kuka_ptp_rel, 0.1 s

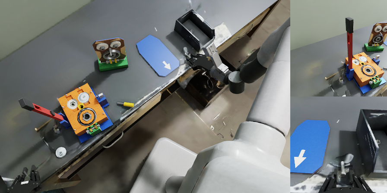R joints 20 91 -105 -103 86 -58 -29, 259 -529 11, 83 -30 -48, -34 -94 0, 24. L joints -66 75 79 -104 -71 17 -23, 506 192 230, 56 -66 -50, -76 -65 0, 18. Camera 193 22 965, 16 -28 -95, -87 -49 0

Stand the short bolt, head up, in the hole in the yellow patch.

R: GRIP(25.0)
L: GRIP(17.7)
